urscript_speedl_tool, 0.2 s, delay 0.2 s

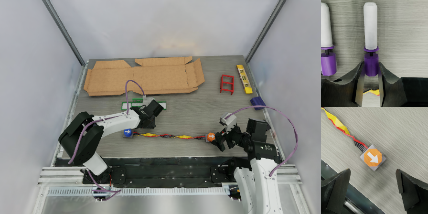R 271 758 274, -50 65 57, 76 0 66, 76. L -79 829 371, -2 87 50, 100 2 0, 22. Camera 853, -1 87 50, 100 2 0

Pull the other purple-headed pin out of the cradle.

speedl(in_tool([0.000, 0.000, 0.000, 0.00, 0.00, 0.00]), a=5) # right
rq_move(45) # right
speedl(in_tool([-0.001, 0.002, -0.001, 0.01, -0.01, 0.01]), a=5) # left
rq_move(139) # left
